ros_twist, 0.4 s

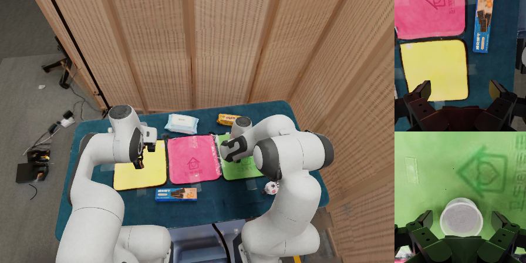R 472 -192 25, 0 0 -100, -100 -9 0, 85. L 337 255 310, 1 1 -100, -100 -2 -1, 85. Camera -100 25 1194, 53 -1 -85, -4 -100 -1

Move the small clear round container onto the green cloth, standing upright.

right_twist: {linear: {x: 0.001, y: 0.000, z: 0.088}, angular: {x: 0.00, y: 0.01, z: 0.00}}
right_gripper: {position: 0.085}
left_twist: {linear: {x: 0.000, y: 0.000, z: 0.000}, angular: {x: 0.00, y: 0.00, z: 0.00}}
left_gripper: {position: 0.085}
